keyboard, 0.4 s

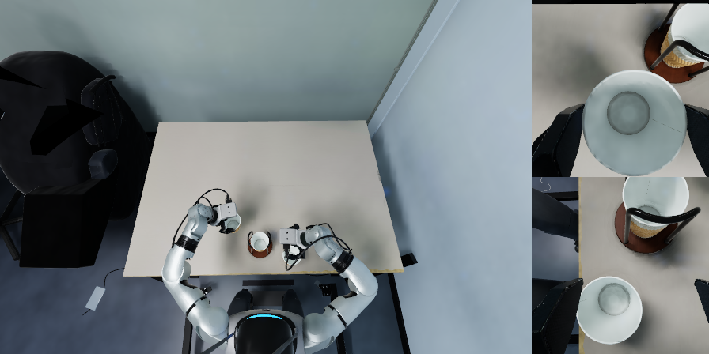R 69 909 188, -56 83 0, 2 1 100, 80. L -133 904 276, 54 84 10, 19 -1 -98, 71. Camera 1053, -1 89 46, 100 1 0

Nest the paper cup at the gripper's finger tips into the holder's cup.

R> d29 f14 s14 L> d9 r37 s39 e5 x3
